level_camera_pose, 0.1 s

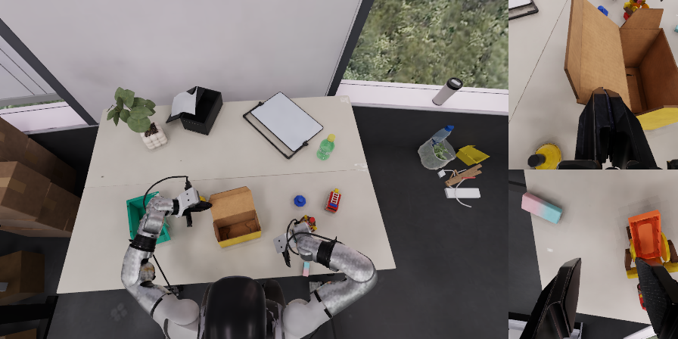R 168 902 159, 21 98 3, -30 4 95, 44. L -152 829 261, 78 59 20, 26 -2 -97, 0. Camera 1002, 0 90 43, 100 0 0
R542726290521598503470504595044 L462707315578559520526498403000

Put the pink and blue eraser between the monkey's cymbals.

R541729286522598500452511587045
